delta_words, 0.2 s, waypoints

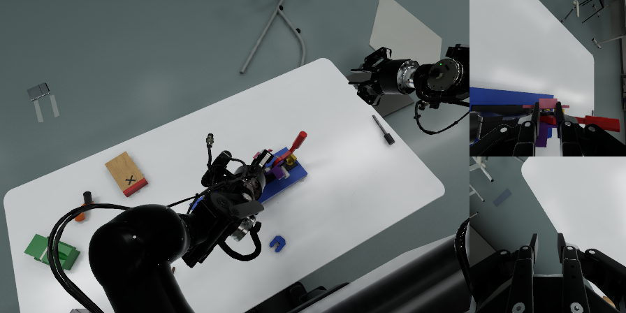R 316 641 551, -36 71 60, -17 59 -79, 29. L 65 729 354, 27 62 73, 55 -73 42, 22. Camera 847, 0 89 45, 100 0 0

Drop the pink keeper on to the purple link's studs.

R tipaway 0 open 1 L right 7 down 4 near 5 cw 1 tipleft 2 close 22
